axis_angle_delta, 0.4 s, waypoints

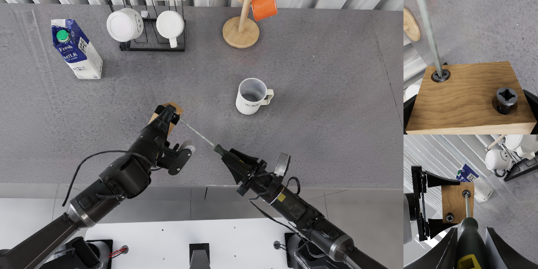R 221 -85 162, 68 73 -1, 51 -49 -70, 27. L 307 85 171, 71 -17 -68, -52 51 -68, 88. Camera 66 1 789, 33 -2 -94, -3 -100 1

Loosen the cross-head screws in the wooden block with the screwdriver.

right position: 0.0 0.0 0.6; rotation: -0.68 -0.74 -0.02 59.3; gripper: 0.0
left position: -0.5 -1.4 0.4; rotation: -0.43 -0.12 -0.89 2.7; gripper: 4.7
